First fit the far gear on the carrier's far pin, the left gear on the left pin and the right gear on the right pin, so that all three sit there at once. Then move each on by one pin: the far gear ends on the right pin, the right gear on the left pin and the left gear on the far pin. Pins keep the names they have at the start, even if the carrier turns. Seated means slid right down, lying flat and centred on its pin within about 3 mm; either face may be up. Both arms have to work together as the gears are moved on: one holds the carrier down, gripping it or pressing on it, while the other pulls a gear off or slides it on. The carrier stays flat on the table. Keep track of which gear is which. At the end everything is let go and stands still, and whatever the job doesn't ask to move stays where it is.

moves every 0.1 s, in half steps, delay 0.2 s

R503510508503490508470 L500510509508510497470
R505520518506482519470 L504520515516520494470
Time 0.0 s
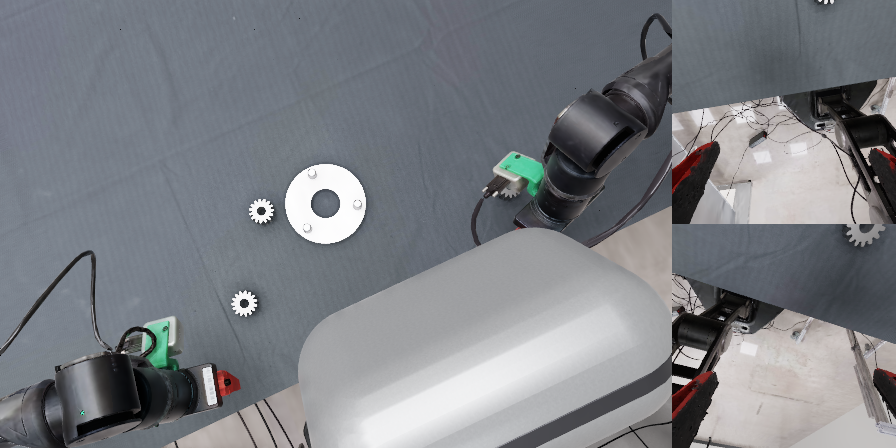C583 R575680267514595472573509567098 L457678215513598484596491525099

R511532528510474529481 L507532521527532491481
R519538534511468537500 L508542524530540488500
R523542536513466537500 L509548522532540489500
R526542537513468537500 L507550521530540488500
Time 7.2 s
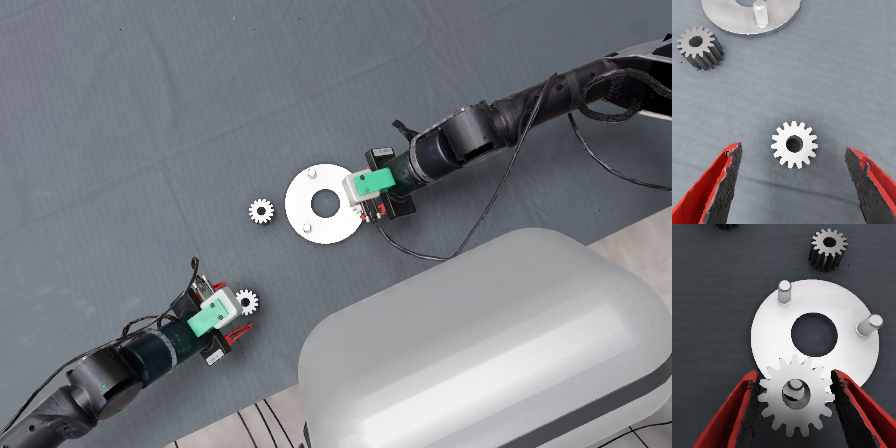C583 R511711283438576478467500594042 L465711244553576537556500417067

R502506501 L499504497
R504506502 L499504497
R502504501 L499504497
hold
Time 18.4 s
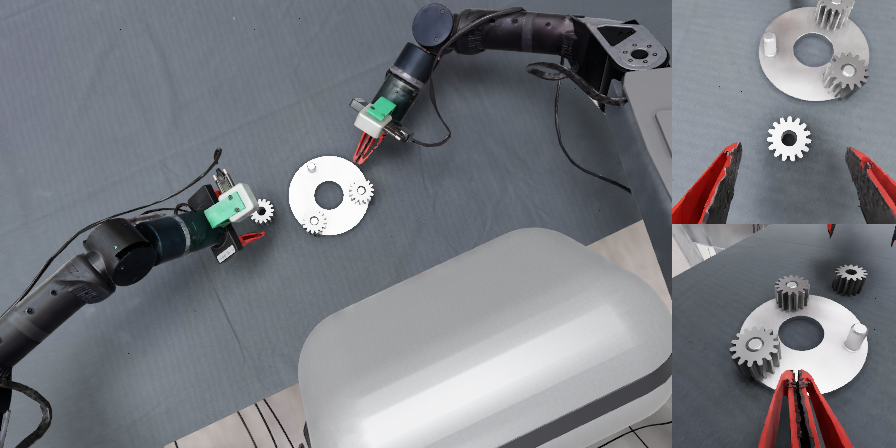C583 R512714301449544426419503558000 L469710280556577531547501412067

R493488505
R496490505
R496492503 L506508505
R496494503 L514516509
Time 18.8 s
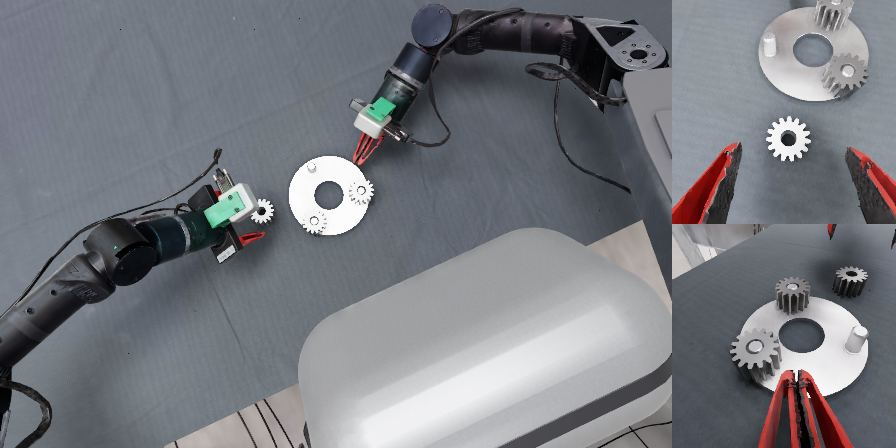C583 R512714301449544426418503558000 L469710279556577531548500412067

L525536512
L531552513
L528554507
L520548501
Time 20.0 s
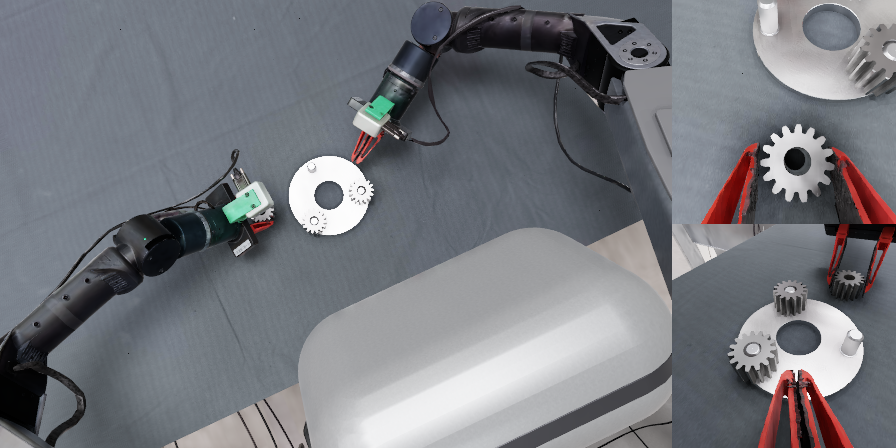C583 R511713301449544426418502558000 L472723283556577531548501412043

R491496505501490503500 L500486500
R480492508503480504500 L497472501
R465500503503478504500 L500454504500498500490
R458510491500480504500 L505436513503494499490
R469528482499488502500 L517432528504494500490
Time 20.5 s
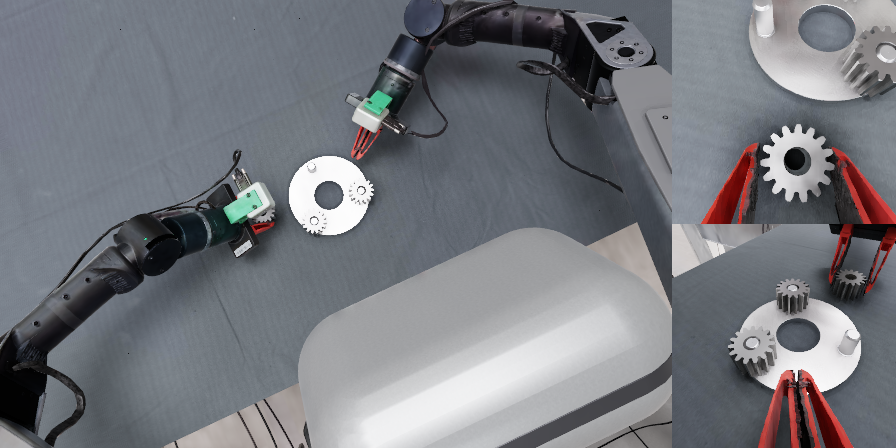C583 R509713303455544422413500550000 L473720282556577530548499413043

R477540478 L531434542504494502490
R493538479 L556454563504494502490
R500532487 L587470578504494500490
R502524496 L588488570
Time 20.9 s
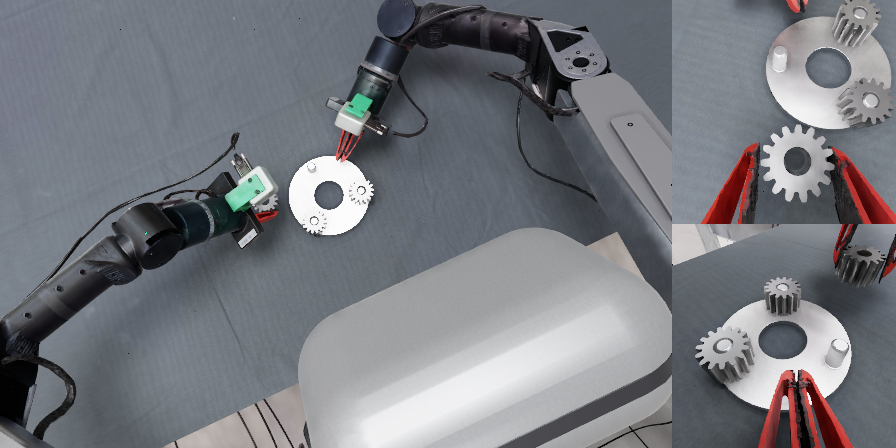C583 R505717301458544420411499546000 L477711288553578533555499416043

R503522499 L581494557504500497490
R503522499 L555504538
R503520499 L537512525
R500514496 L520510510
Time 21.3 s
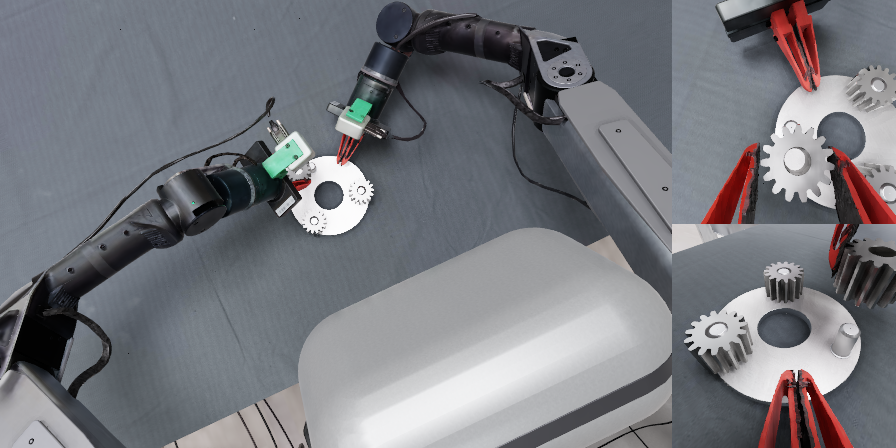C583 R505721302458544420411498546000 L490711299553577536557499418043

R501512494 L511502505
R501512494 L505494504
R501512494 L503494504
R501512494 L500494504
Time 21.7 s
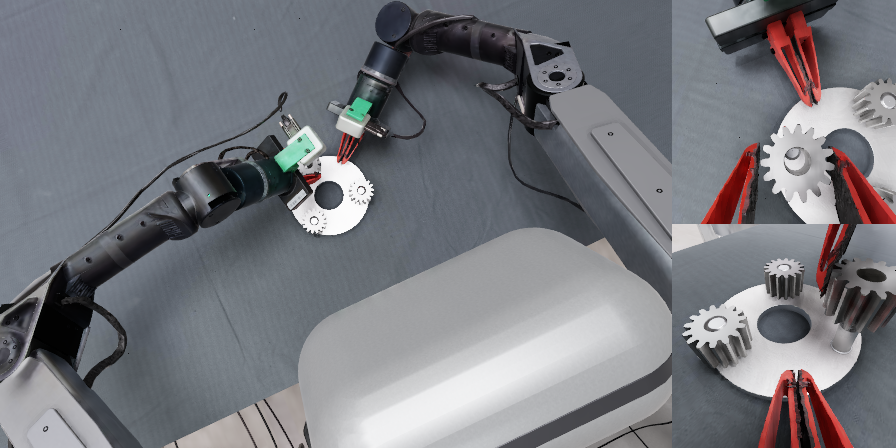C583 R505721302459543420411499545000 L492713300553577535557499418043

R503512495 L500494504
R503512495 L501494503
R503512495 L501494503
R503510495 L501496503
R503510495
R503510495
R503510495
R501510494
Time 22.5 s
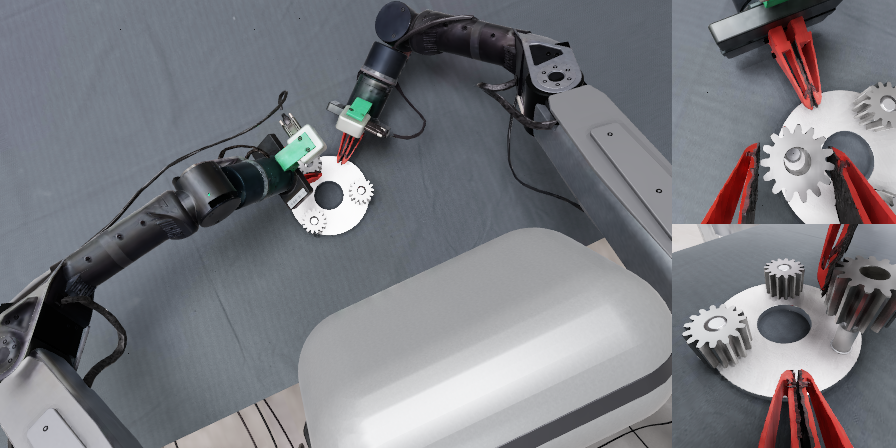C583 R505721302459543420411499545000 L493713301553577536557499418043

R503510495
R503510495
R503510495
R503510495
R502510496 L501508498
R502510496 L503516499
R503510495 L501518498
R503510495 L504514497
R503510495 L502510501
R503510495 L502508501
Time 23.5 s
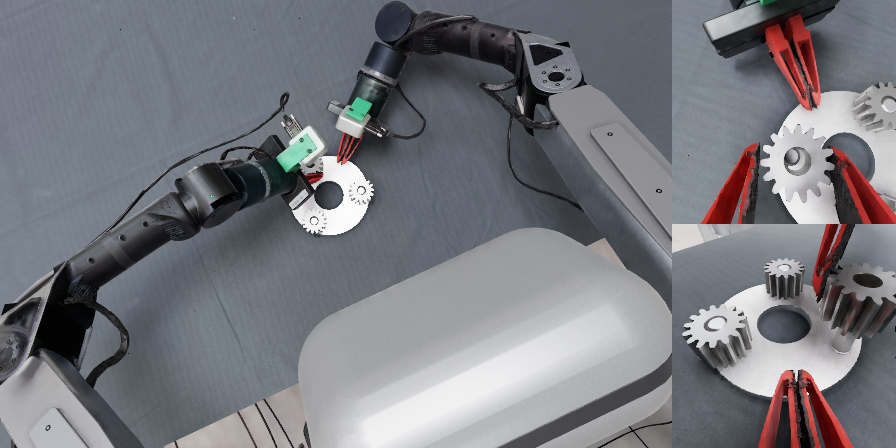C583 R505721302459543420411499545000 L493714300553577536557499418043

R501510494 L503510499
R503510495 L501512498
R503510495 L499516497
R503510495 L499518497
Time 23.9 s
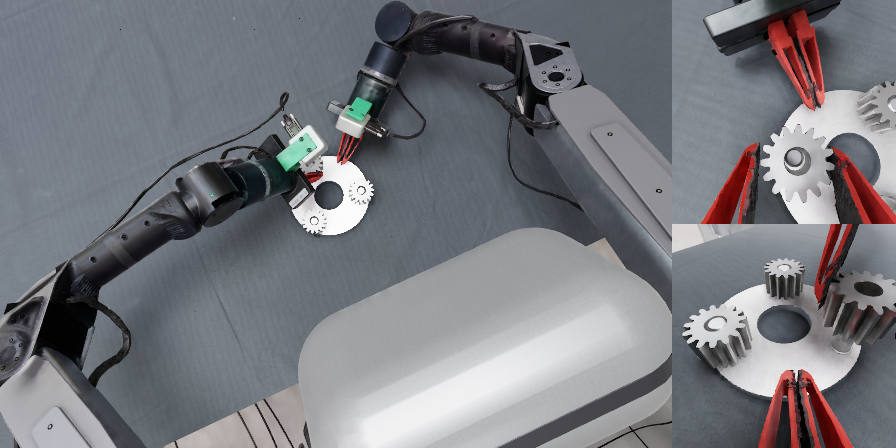C583 R505721302459543420411499545000 L493715301553577536557499418043

R503510495 L500526496
R503510495 L500530496
R502510496 L502532496
R502510496 L502532496
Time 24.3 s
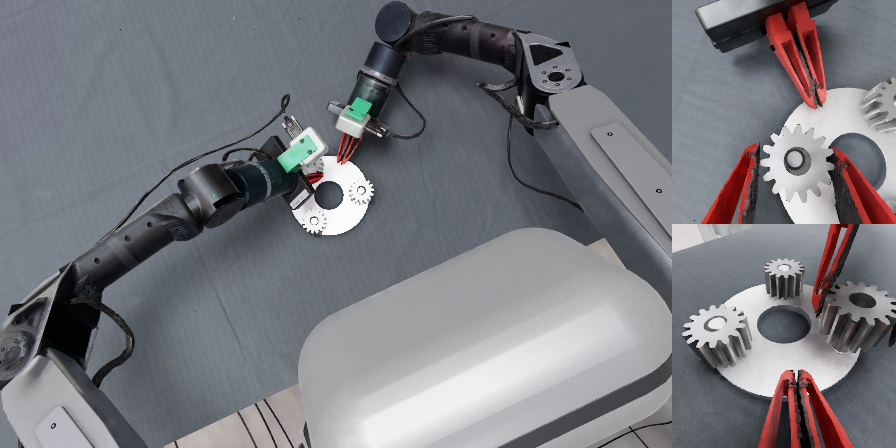C583 R505721302459543420411499545000 L493718301553576536557500418043

R503510495 L502522496
R503510495 L502512496
R503510495 L499506497
R503510495 L499506497
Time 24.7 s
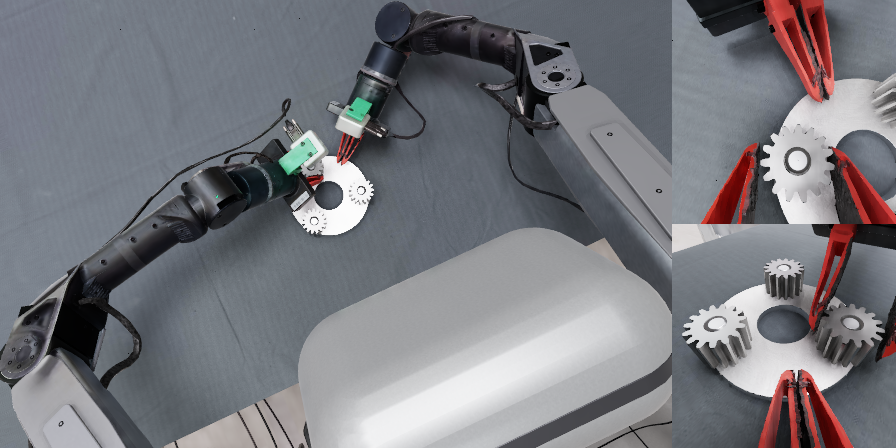C583 R505721302459543420411499545000 L493721301553577536557499418043

R502510496 L499506497
R502510496 L501506498
R503510495 L501504498
R503510495
R503510495
R503510495
R503510495
R502510496
R502510496
R503510495 L499502497499500502514
R503510495 L501500498499500502514
R503510495 L500498500500500500511
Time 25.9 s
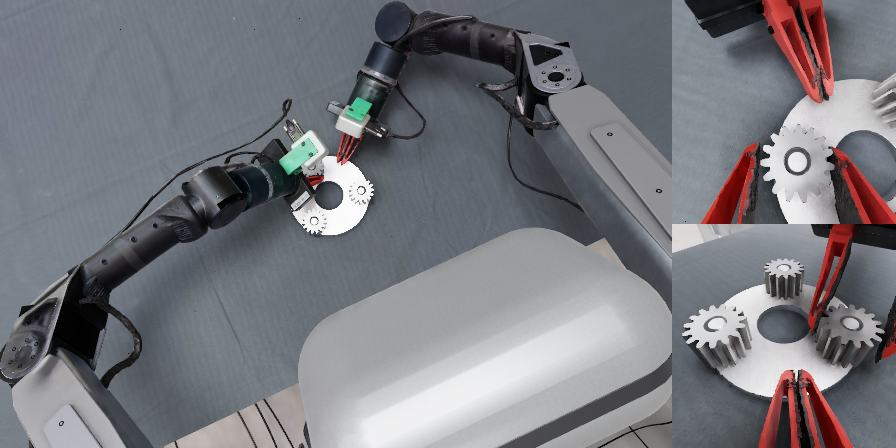C583 R505721302459543420411499545000 L493721301553577536557500418044

R503510495
R502510496 L496476500
R502510496 L496454498
R503510495 L493444492
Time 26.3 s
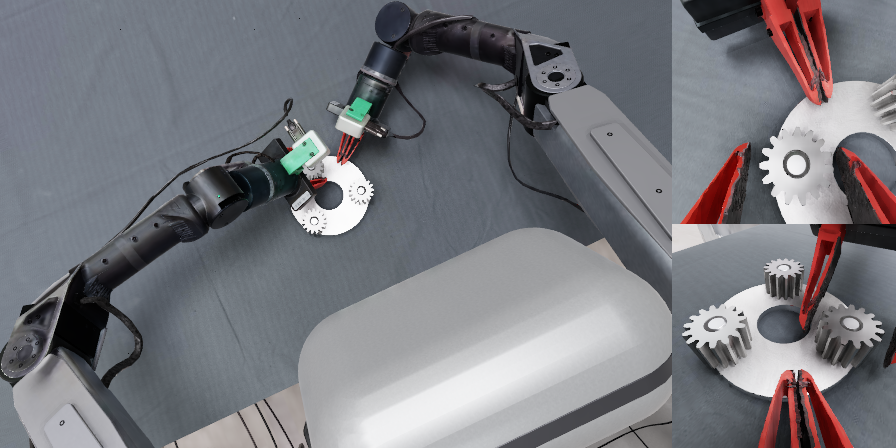C583 R505721302459543420411499545000 L494720301554576536557499418055

R503510495 L484448488
R503510495 L477468451
R503510495 L472486420
R502510496 L468498397500498504500
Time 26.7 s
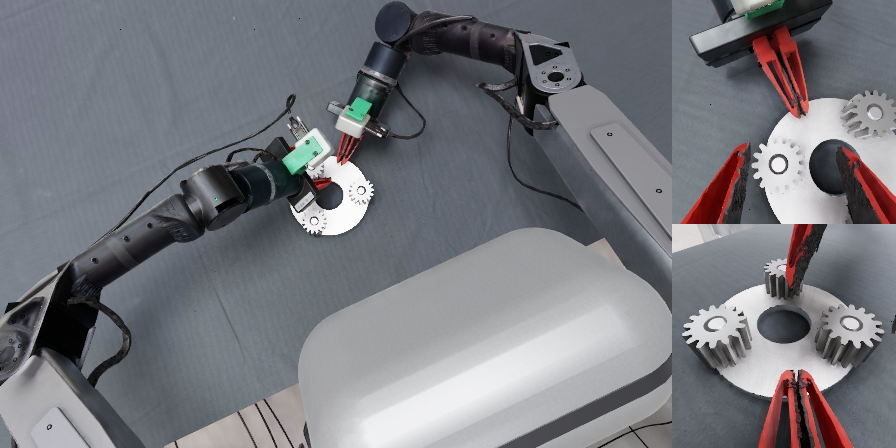C583 R505721302459543420411499545000 L496710297555576536556499417055

R502510496 L464506387
R503510495 L471510413
R503510495 L478518440
R503510495 L492524476
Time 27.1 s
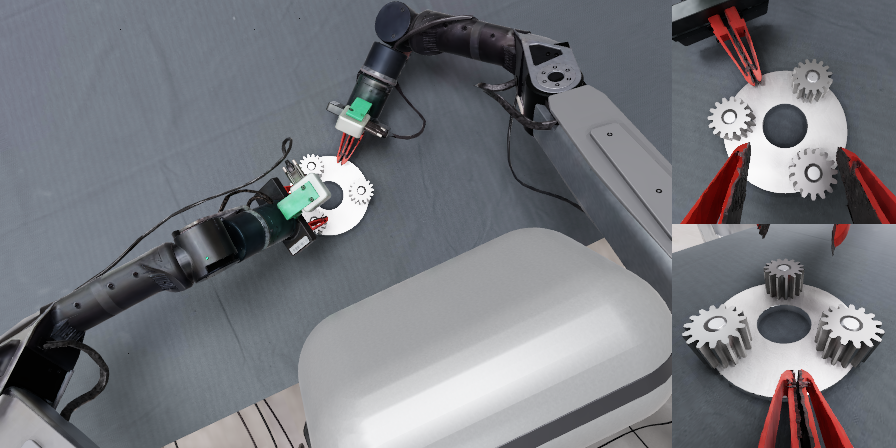C583 R505721302459543420411499545000 L494709279555575536555501416055

R503510495 L505526494
R502510496 L504518502
R502510496 L502510501
R502510496 L498504499
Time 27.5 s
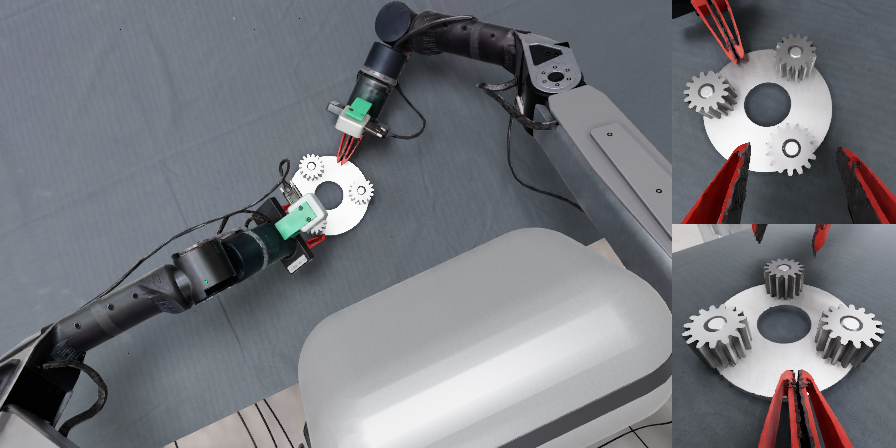C583 R505721302459543420411499545000 L493713277553576537556500417055

R503510495
R503510495
R503510495
R503510495
R502510496
R502510496
R503510495
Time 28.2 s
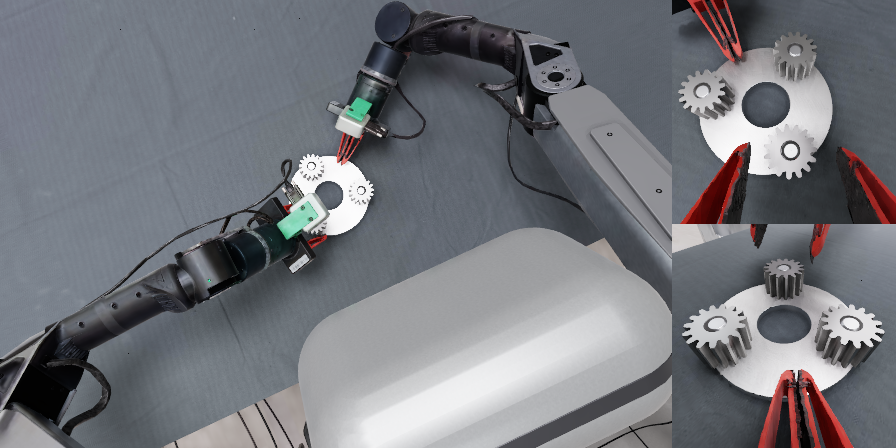C583 R505721302459543420411499545000 L493713277553577536556500417055

R503510495
R503510495
R502510496
R502510496 L505510503
R503510495 L510520507
R503510495 L513532506
R503510495 L515536505
R502510496 L512534503
R502510496 L510526503
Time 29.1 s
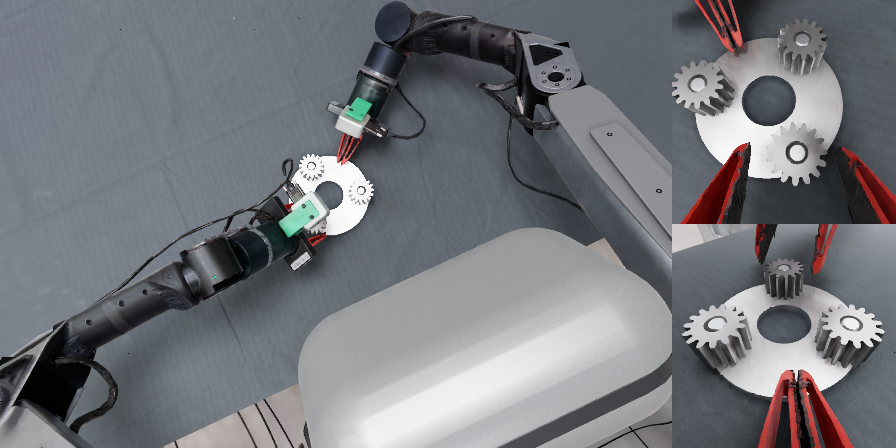C583 R505721302459543420411499545000 L493719278551578537557501418055

R503510495 L508512502501502498474
R503510495 L507504499501502498474
R503510495 L506498501501502498484
R502510496 L504498502503502499487
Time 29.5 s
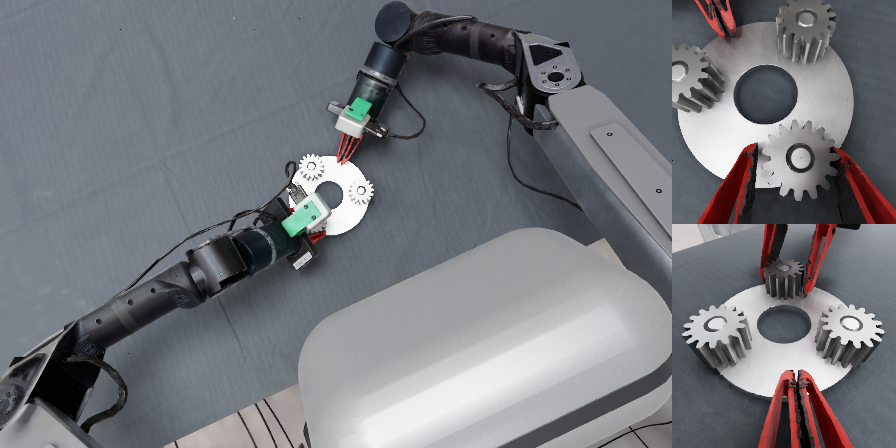C583 R505721302459543420411499545000 L494722278552578536557500418043

R502510496 L504498502501502498487
R503510495 L505498503501502498487
R503510495 L502488505
R503510495 L501478507
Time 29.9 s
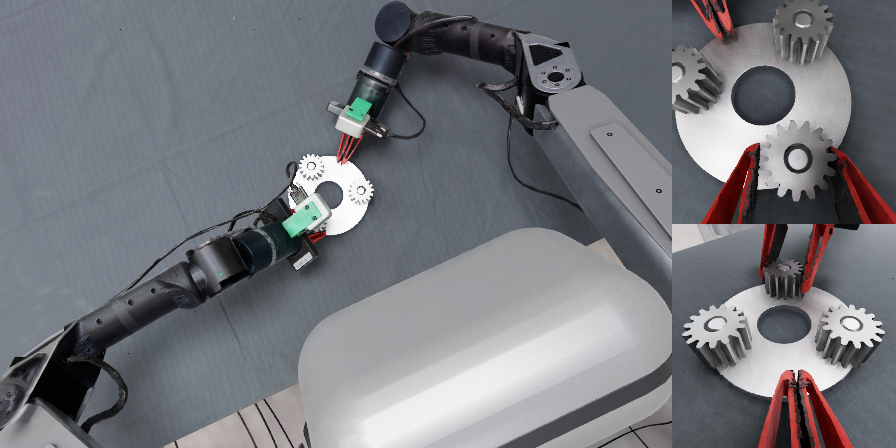C583 R505721302459543420411499545000 L494722278552577536556500417043

R502510496 L502468505
R504510497 L501458507
R503510495 L498452508
R503510495 L498450508
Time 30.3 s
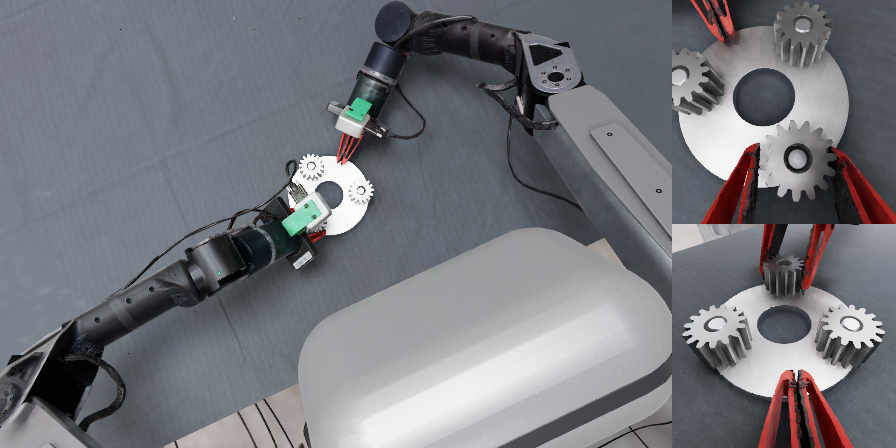C583 R505721302459543420411499545000 L494720278552578535557499418043

R503510495 L493450505
R504510497 L488452501
R504510497 L462472501
R503510495 L438488503
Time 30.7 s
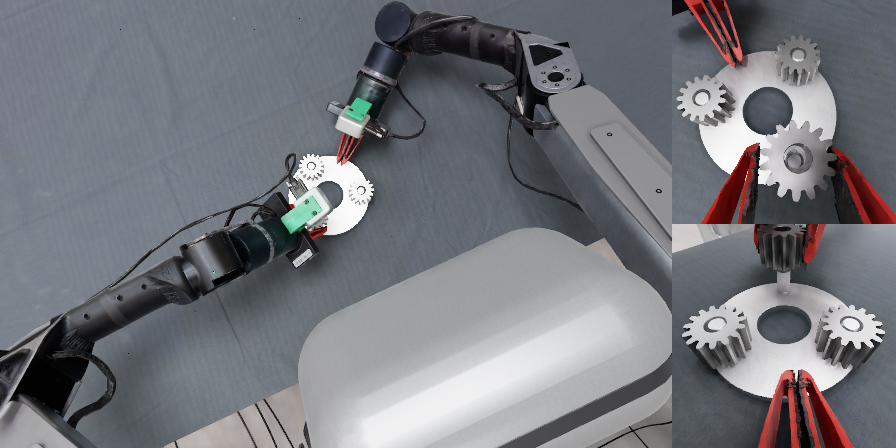C583 R505721302459543420411499545000 L494712278553577535556500417043

R503510495 L414500507
R502510496 L400504509
R504510497 L416522508
R503510495 L439536506
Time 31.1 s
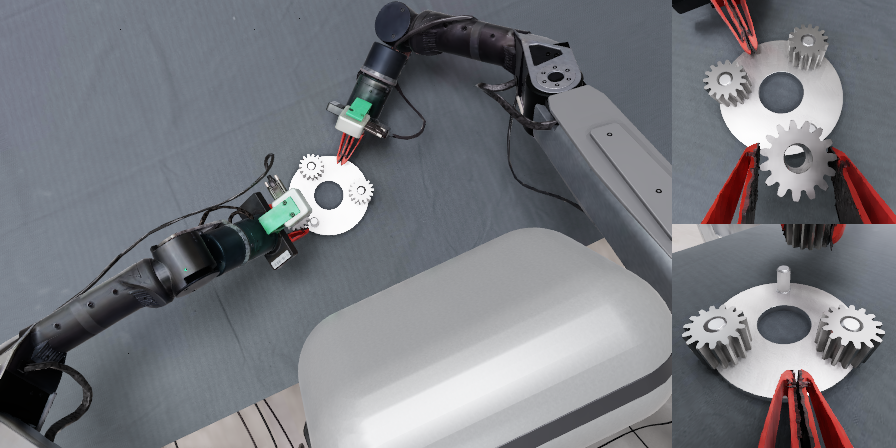C583 R505721302459543420411499545000 L483712278554577534554500416043

R503510495 L473546500
R502510496 L494548495
R504510497 L504536495
R503510495 L510522498
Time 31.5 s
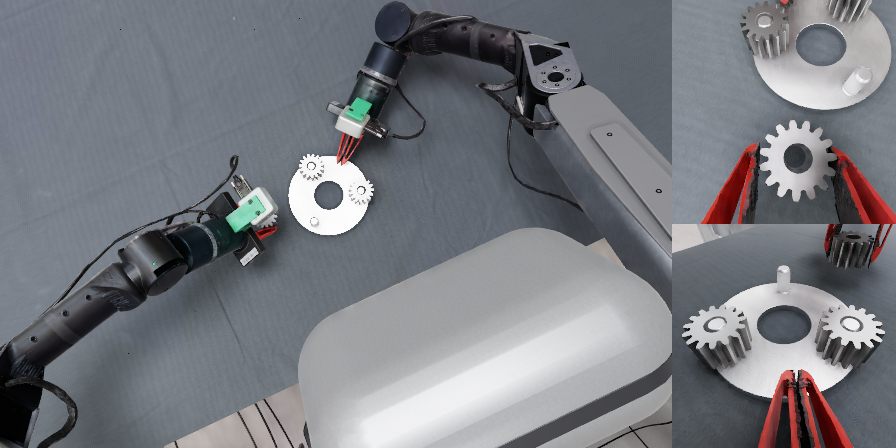C583 R505721302459543420411499545000 L473720279551578536557501418043

R503510495 L511512501
R502510496 L507510504
R504510497 L505504503
R503510495 L505500503
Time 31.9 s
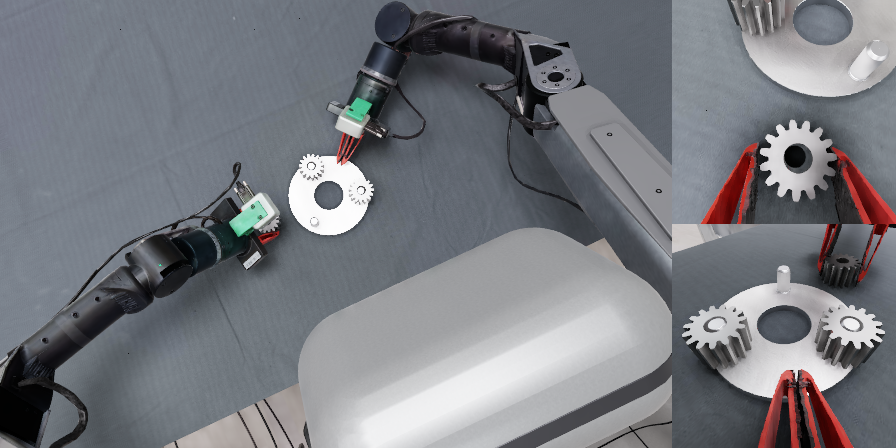C583 R505721302459543420411499545000 L475724279552577535556500417043

R503510495
R503510495
R504510497
R504510497
R503510495
R503510495
R502510496
R504510497
R503510495
R503510495
R504510497
R504510497 L500498500500500500514
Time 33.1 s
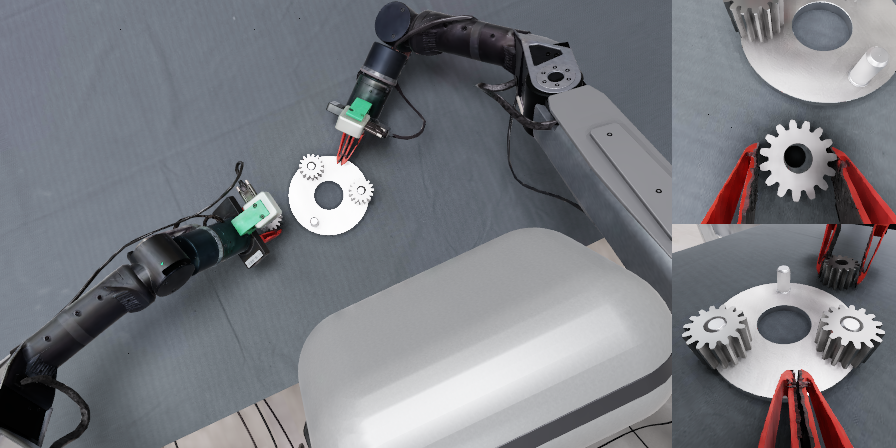C583 R505721302459543420411499545000 L475724279553577536556500417043

R503510495 L501498498500500500514
R503510495 L499498497500500500511
R502510496 L496498498
R504510497 L496476498
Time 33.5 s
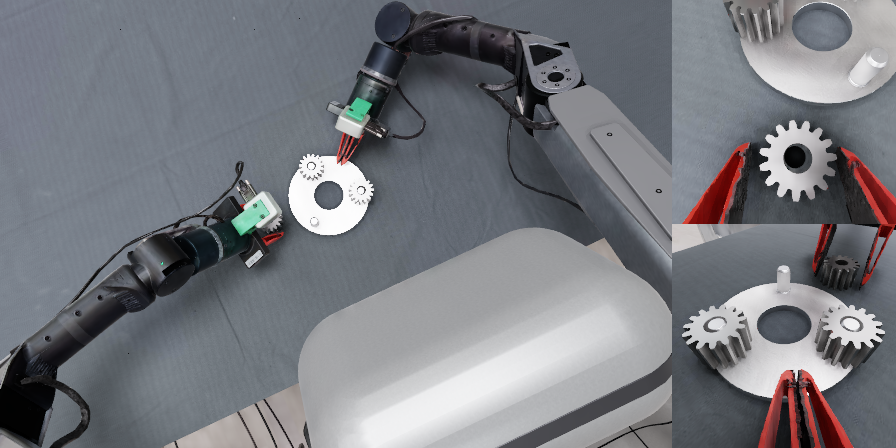C583 R505721302459543420411499545000 L475724279553577536556500417055

R503510495 L496454498
R503510495 L501444503501490503500
R504510497 L501448507501480503500
R504510497 L537466511503472504500
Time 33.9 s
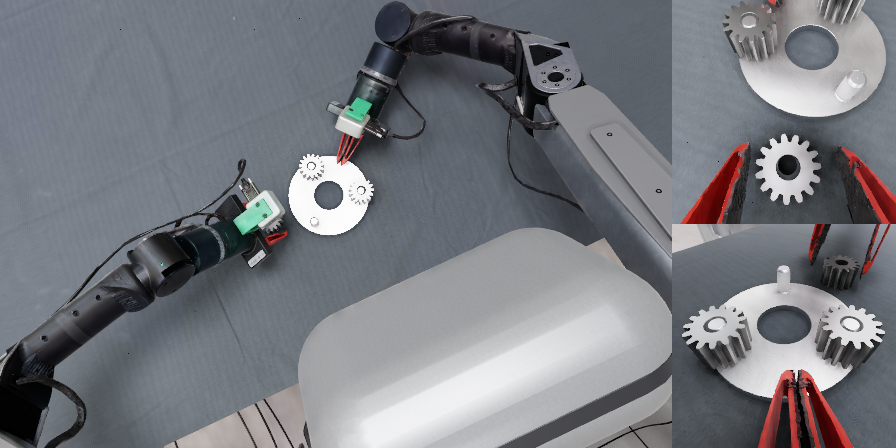C583 R505721302459543420411499545000 L477718279553576537559499419055

R503510495 L565482514501466503500
R503510495 L606486516502464501500
R503510495 L628488516501462498500
R504510497 L640484515502464496500
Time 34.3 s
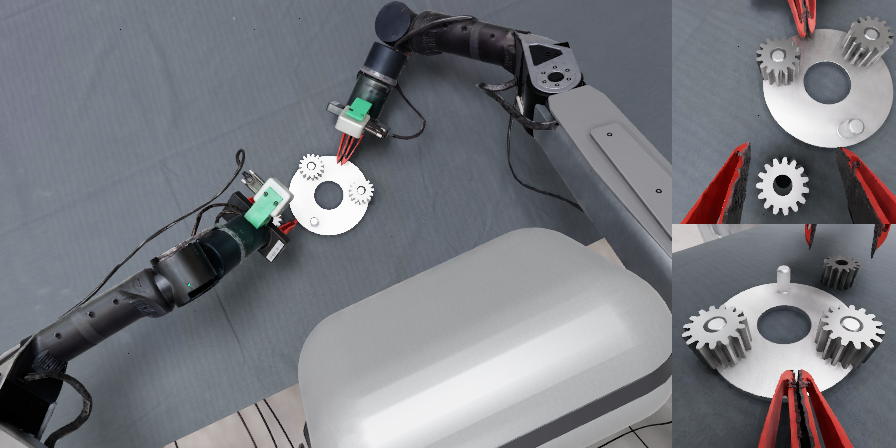C583 R505721302459543420411499545000 L484713283538578550579501438055

R504510497 L644484515503466495500
R503510495 L623490513503476495500
R503510495 L604496511501484494500
R504510497 L559510515499490497500
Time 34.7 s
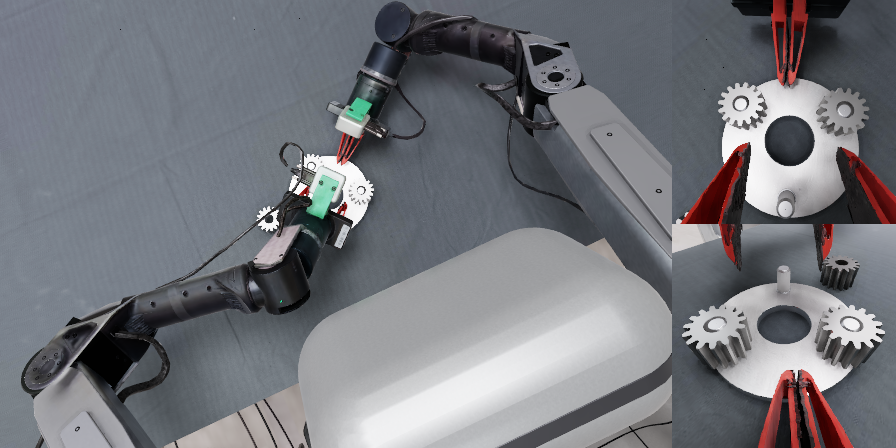C583 R505721302459543420411499545000 L506710287525577559592501460055

R504510497 L531518518
R503510495 L512514512
R503510495 L503506504
R502510496
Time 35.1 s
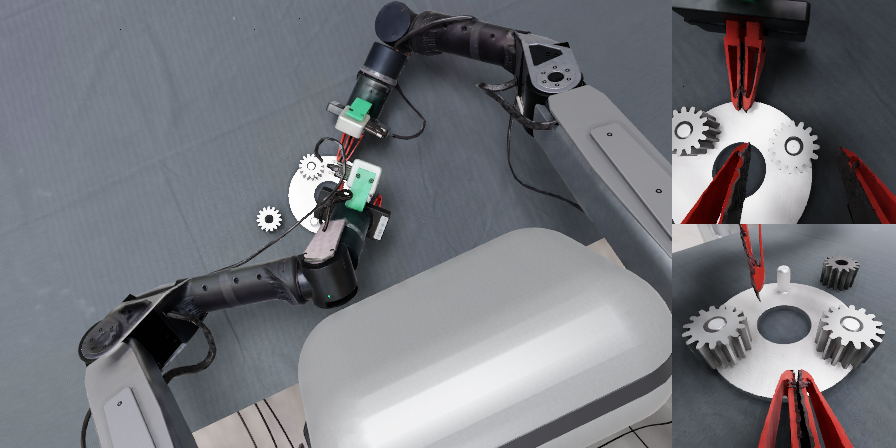C583 R505721302459543420411499545000 L512713290522577560594501465055

R504510497
R503510495
R503510495
R502510496
R504510497
R503510495
R503510495
R502510496
R504510497
R503510495
R503510495 L502512505
R503510495 L504522511
R504510497 L505532512
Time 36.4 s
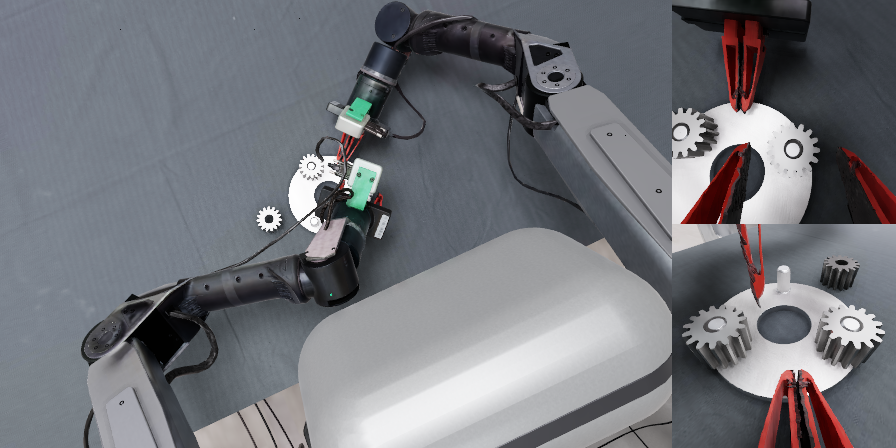C583 R505721302459543420411499545000 L512714290522577560594501465055

R504510497 L509534509
R502510496 L507532504
R503510495 L504528500
R503510495 L505516498501502498473
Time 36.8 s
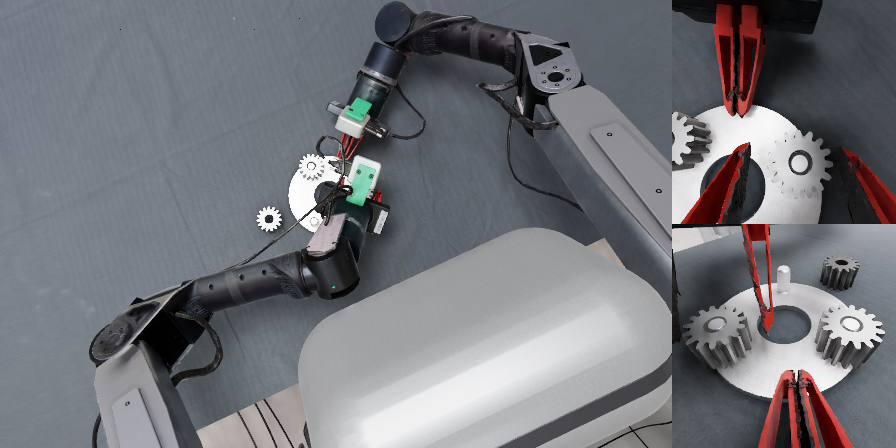C583 R505721302459543420411499545000 L513719292522577560594501465055

R503510495 L503508499500500500473
R504510497 L501502498500500500484
R504510497 L500502500498500499487
R502510496 L500502500498500499487
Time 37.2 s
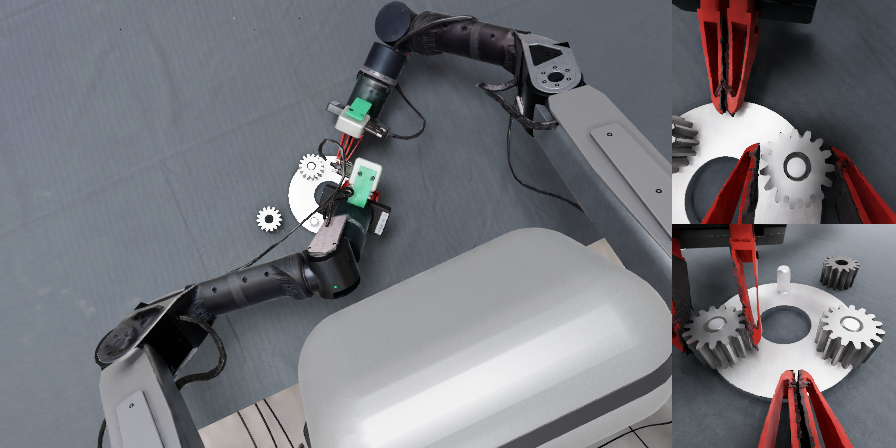C583 R505721302459543420411499545000 L513721292522576561593501464042

R503510495 L498502499500500500487
R503510495 L499492502
R502510496 L499482502
R504510497 L501468503
R503510495 L500458504
R504510497 L501452507
R504510497 L501452507
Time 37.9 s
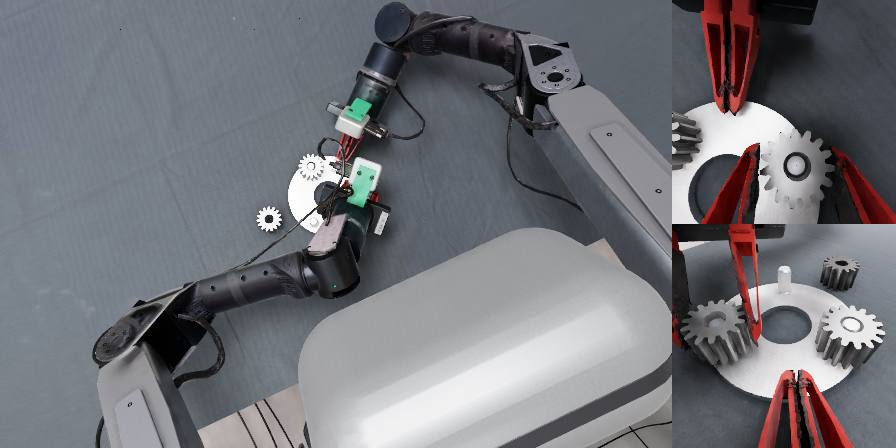C583 R505721302459543420411499545000 L513719292522577559594500465042

R504510497 L500452500503512499490
R504510497 L496452494503520499490
R505510498 L469464482504532500490
R505510498 L442480474504538500490
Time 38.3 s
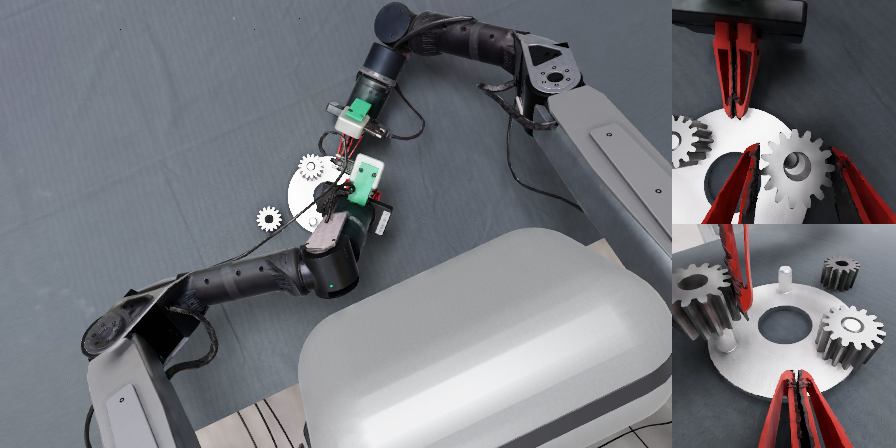C583 R505721302459543420411499545000 L514712290527578557591499459042

R504510497 L410494461502542501490
R504510497 L391500454503548504490
R504510497 L394498457501542503490
R504510497 L399496464501534503490
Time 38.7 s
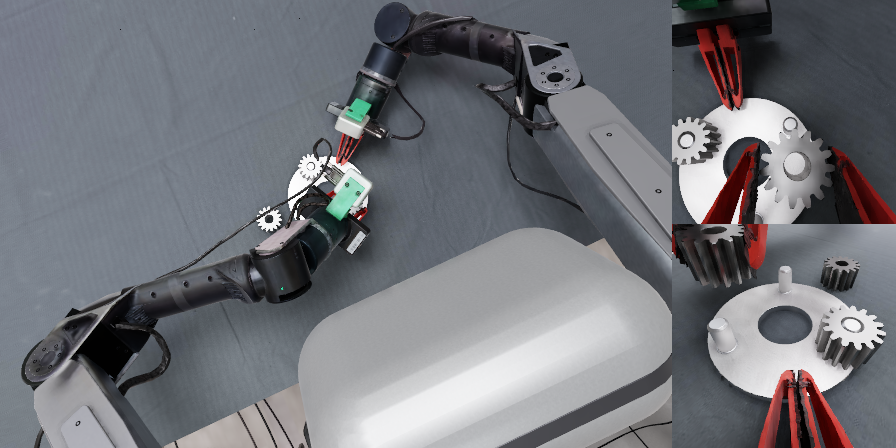C583 R505721302459543420411499545000 L505710282546576545570500429042

R504510497 L433500483501520503490
R504510497 L462504497500508500490
R504510497 L495508506
R504510497 L513510511
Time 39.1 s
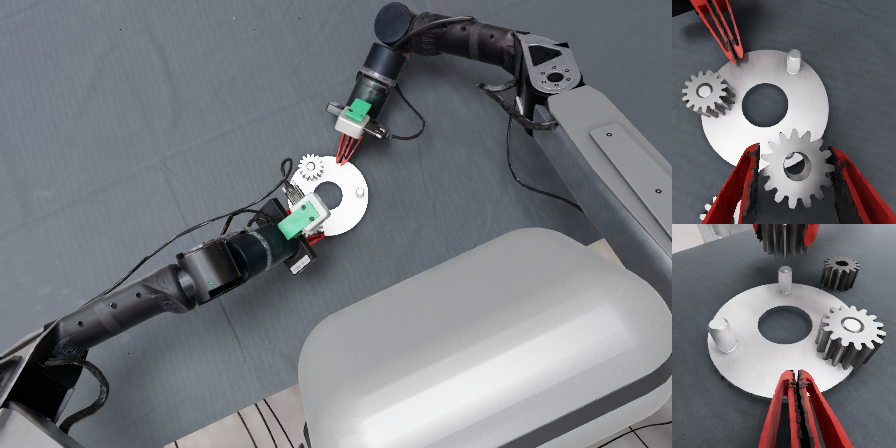C583 R505721302459543420411499545000 L492712276551578536557500418042

R504510497 L516504508
R504510497 L516496503
R505510498 L512492503
R504510497 L508492502
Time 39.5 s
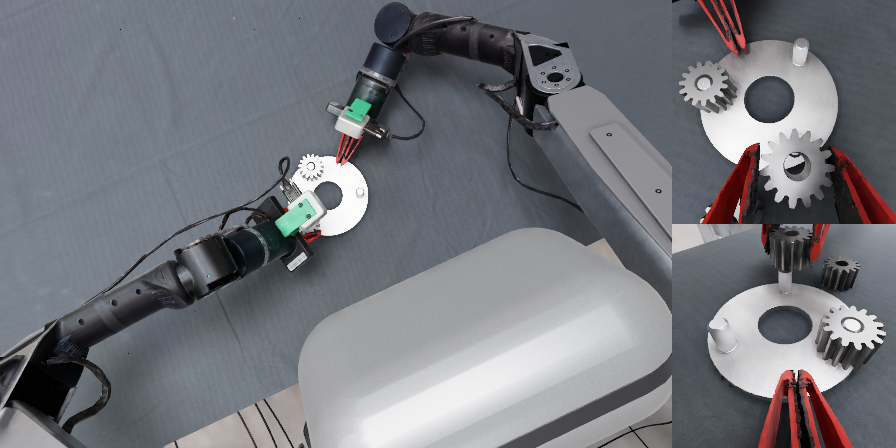C583 R505721302459543420411499545000 L492714277552578535557499418042

R504510497 L508492502
R504510497 L508492502
R504510497 L508492502
R504510497 L505494503
R504510497 L504496502
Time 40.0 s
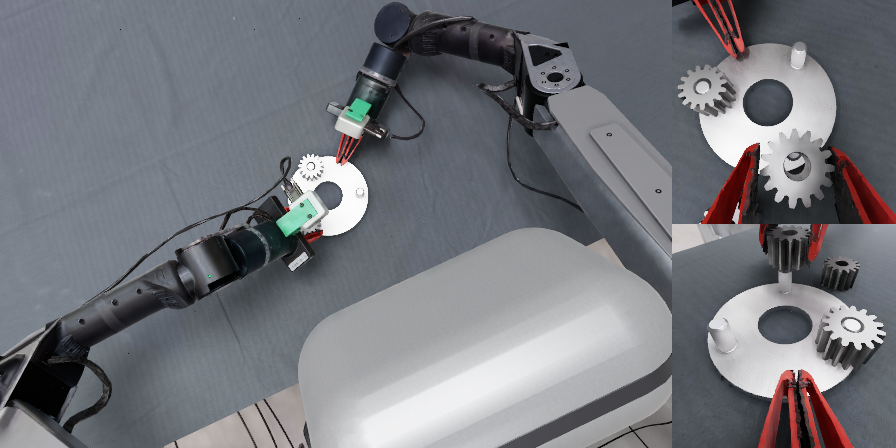C583 R505721302459543420411499545000 L493714277552578535557499418042

R504510497
R504510497
R504510497
R505510498
R504510497 L502506501
R504510497 L503510504
R505510498 L503512504
R504510497 L502512501
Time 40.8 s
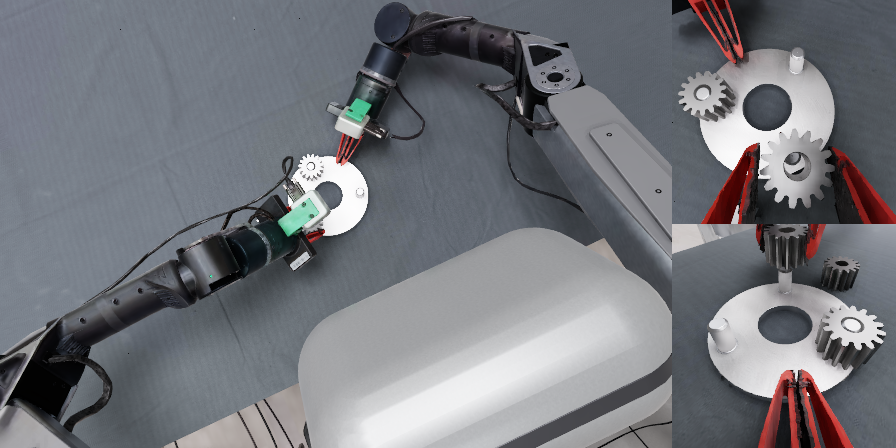C583 R505721302459543420411499545000 L494713278553577536556500417042

R504510497 L503510499
R505510498 L501510498
R504510497 L500510500
R504510497 L500510500
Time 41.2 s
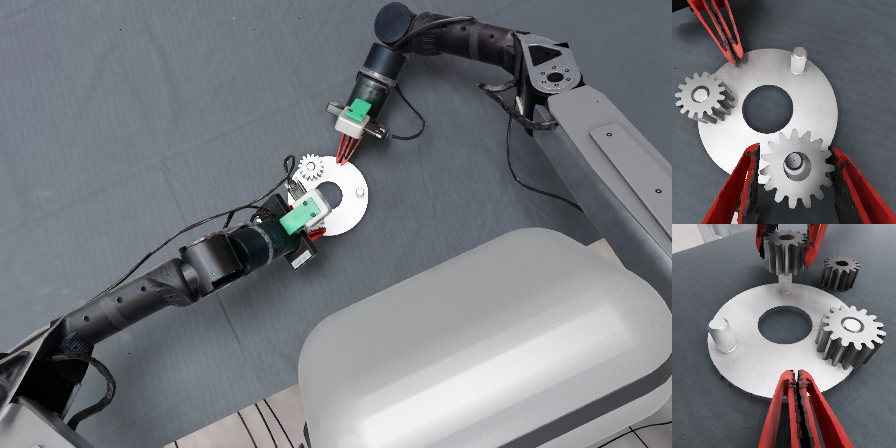C583 R505721302459543420411499545000 L494715278553577536556500417042

R504510497 L499514497
R504510497 L499518497
R504510497 L497526496
R504510497 L500530496
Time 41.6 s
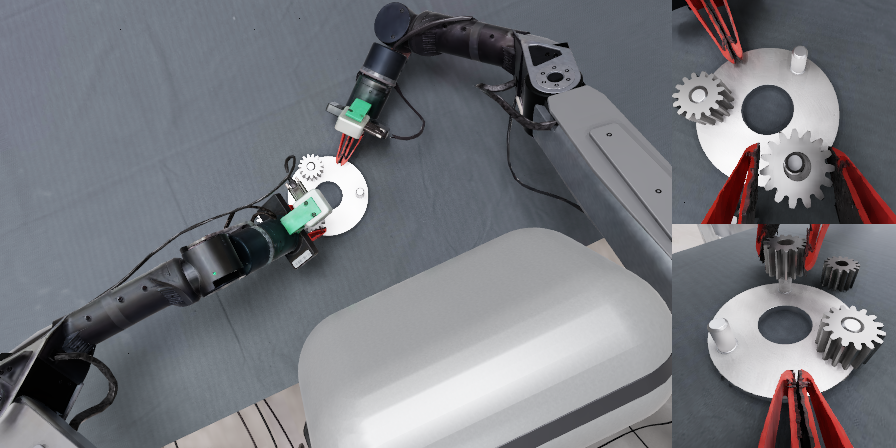C583 R505721302459543420411499545000 L494716278553577536556500417042

R504510497 L500532496
R505510498 L501532498
R504510497 L499522497
R504510497 L500512496
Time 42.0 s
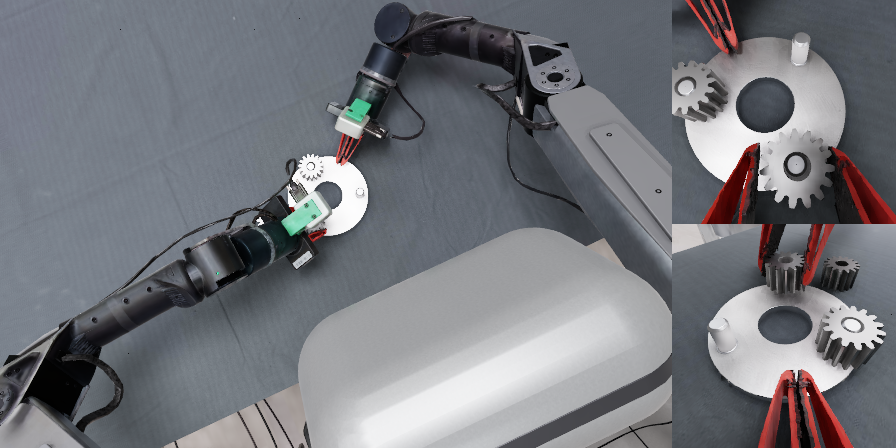C583 R505721302459543420411499545000 L494720278553577536556500417042

R505510498 L499506497
R505510498 L499506497
R504510497 L499508497
R505510498 L497508496
R505510498 L499506497
R504510497
R505510498
R505510498
R504510497
R505510498
R505510498
R505510498 L501502498500500500514
R504510497 L501500498500500500514
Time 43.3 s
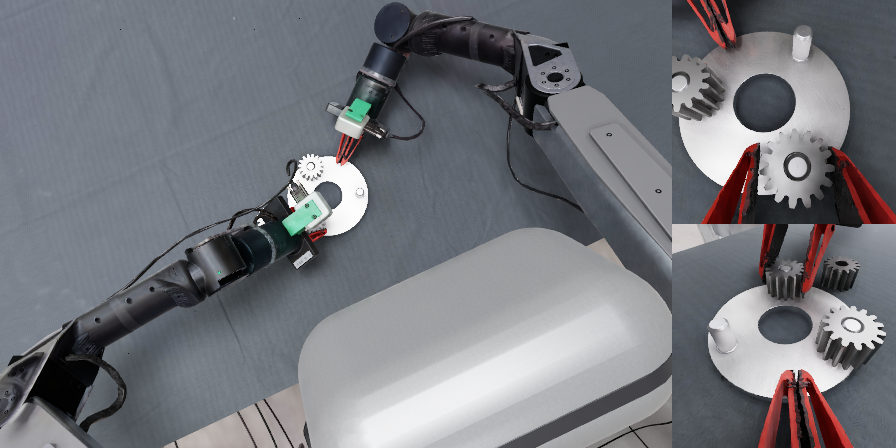C583 R505721302459543420411499545000 L494721278553577536556500417042

R505510498 L499498497500500500511
R505510498 L495494502
R504510497 L494474504
R505510498 L494452504
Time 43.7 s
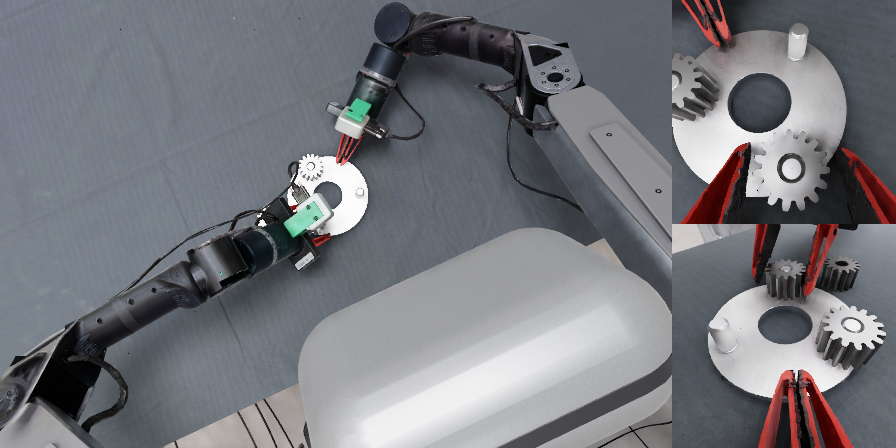C583 R505721302459543420411499545000 L495722278553577536556500417055

R505510498 L492442512
R505510498 L485444517
R505510498 L476462544
R505510498 L469476567
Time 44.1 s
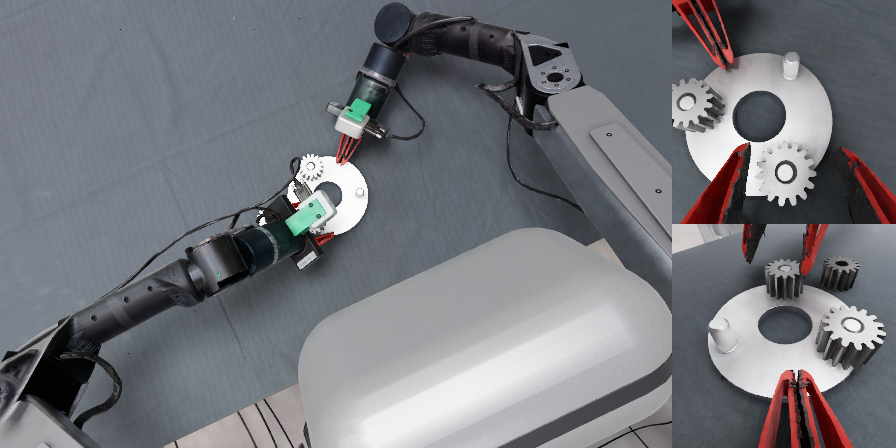C583 R505721302459543420411499545000 L496713278554576535555499417055

R505510498 L466486588
R505510498 L476482595
R505510498 L488488579
R504510497 L500494560
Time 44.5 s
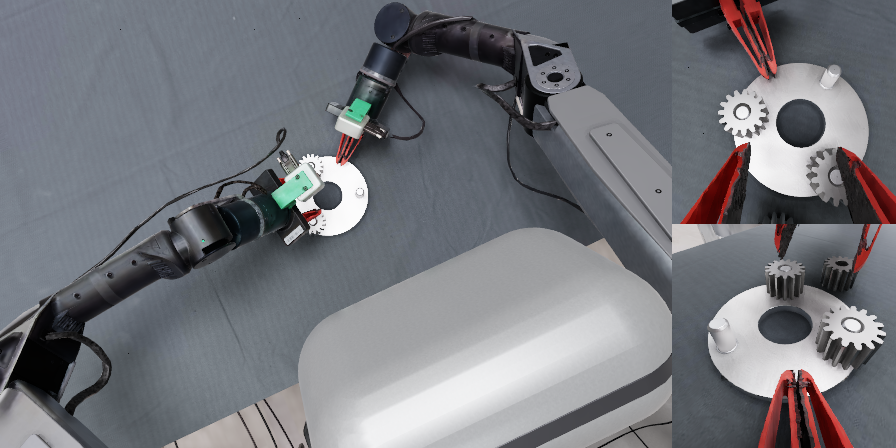C583 R505721302459543420411499545000 L490712291553577535556499417055

R505510498 L514502536
R505510498 L518508522
R504510497 L514504511
R504510497 L506500505
